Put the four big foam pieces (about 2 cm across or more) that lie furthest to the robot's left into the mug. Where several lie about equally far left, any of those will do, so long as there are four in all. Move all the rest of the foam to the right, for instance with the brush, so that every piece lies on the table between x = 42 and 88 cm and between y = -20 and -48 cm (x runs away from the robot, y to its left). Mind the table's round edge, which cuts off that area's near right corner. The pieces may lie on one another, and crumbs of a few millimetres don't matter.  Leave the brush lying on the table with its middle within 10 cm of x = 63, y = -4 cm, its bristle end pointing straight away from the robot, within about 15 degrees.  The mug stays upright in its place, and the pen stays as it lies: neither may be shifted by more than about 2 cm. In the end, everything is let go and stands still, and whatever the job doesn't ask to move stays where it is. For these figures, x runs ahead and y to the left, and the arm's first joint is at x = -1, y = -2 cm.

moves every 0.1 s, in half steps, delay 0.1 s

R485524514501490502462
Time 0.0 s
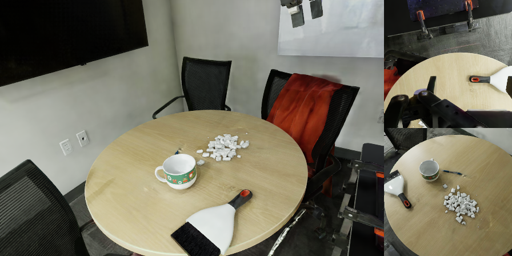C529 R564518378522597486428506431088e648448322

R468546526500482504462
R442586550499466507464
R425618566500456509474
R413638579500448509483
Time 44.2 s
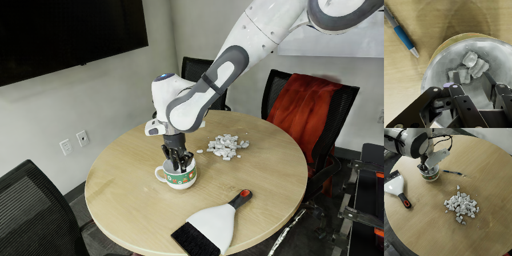C529 R478632408500600500576500435033e574507371

R503500496
hold
hold
hold
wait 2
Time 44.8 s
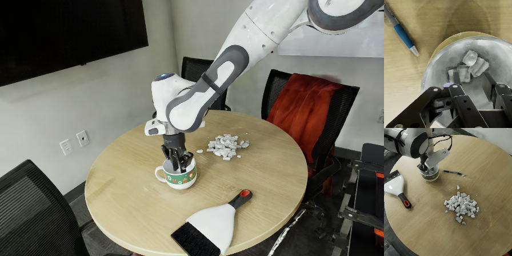C529 R477632408499600500576500435033e574507371

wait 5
R500474500
R500452500
R507406497
R518366491
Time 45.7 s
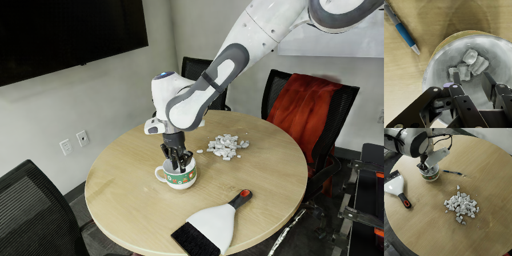C529 R477630408498600500576501435033e575505371

R562376462485504510533
R571410458483504510533
R611440436469508524531
R640470418459510535522
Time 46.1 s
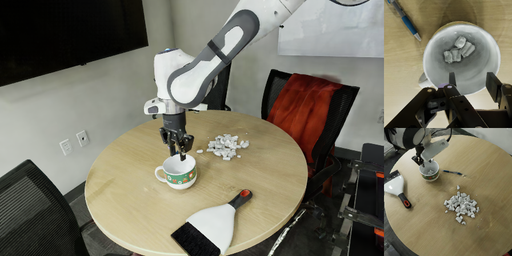C529 R480614404493600494576502435049e583492373

R665486400452512543513
R682502398451514546500
R682514398452516547500
R657534412467512533500
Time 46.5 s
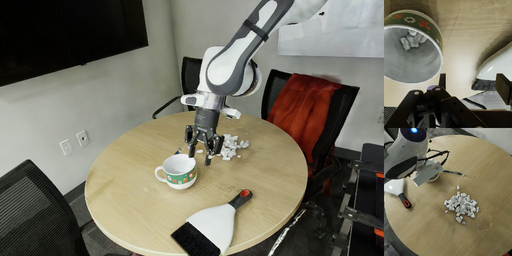C529 R500612390470590469572500430066e603480382

R629548426480508523500
R581556442491506513500
R545558450495504509500
R517546465498504505500
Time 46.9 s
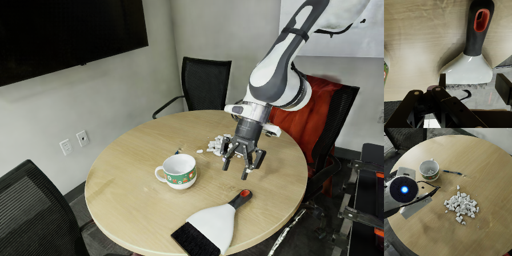C529 R523620379460583461570499428066e622481392

R502536481498504505500
R496524500
R493516512
R491510518
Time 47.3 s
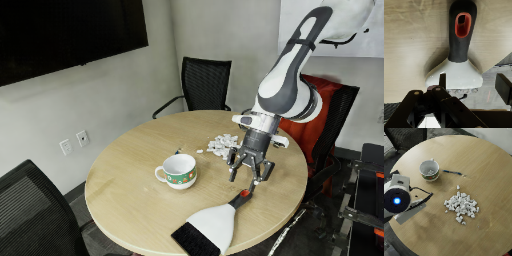C529 R526624373459582460570500428066e623485395

R489508519
R489506519
R490506516
R490506511
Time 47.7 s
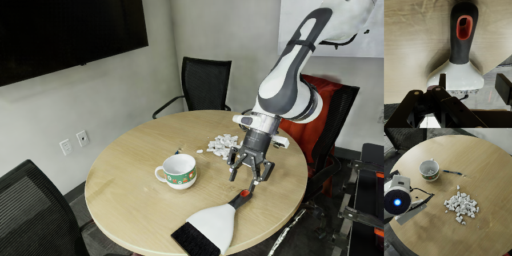C529 R526625374458582460569500428066e623486396

R490504507
R493504503
R496502500
hold
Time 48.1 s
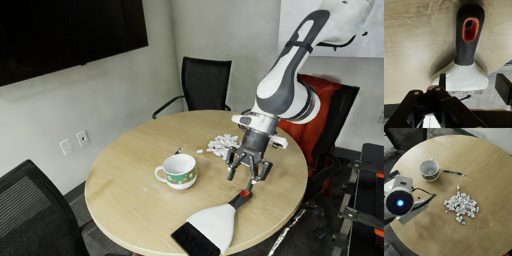C529 R524625375457581460568500427066e624487396

hold
hold
hold
hold
hold
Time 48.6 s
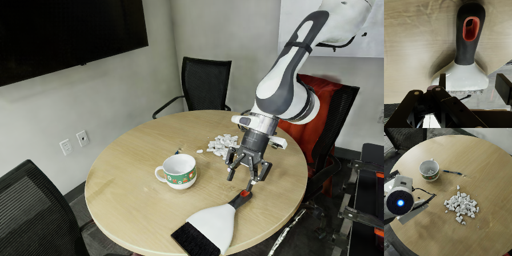C529 R524626375457581460568500427066e623487397

hold
hold
R497516495
R490532489
R482550482502498499500
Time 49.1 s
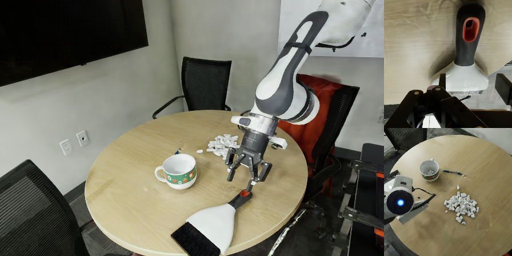C529 R524626375457581460568500427066e623487396

R475560476
R474556477
R475552481
R478544486
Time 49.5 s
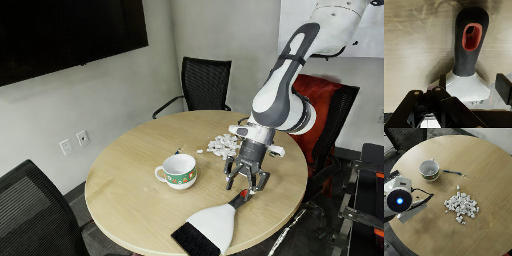C529 R522633372459583461569500428066e617492397

R481538489
R484532490
R487528491
R489520492
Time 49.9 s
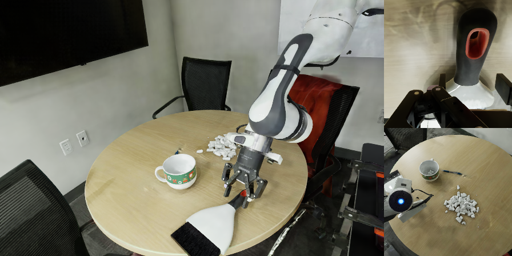C529 R520638371459582461569500427066e613497398

R489520492499498503500
R489520492
R489522492
R489520492
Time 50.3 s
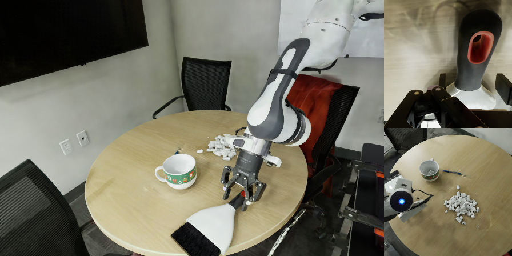C529 R520641370459582461569500427066e612499399

R492516493
R493512494
R496508495
R496506495
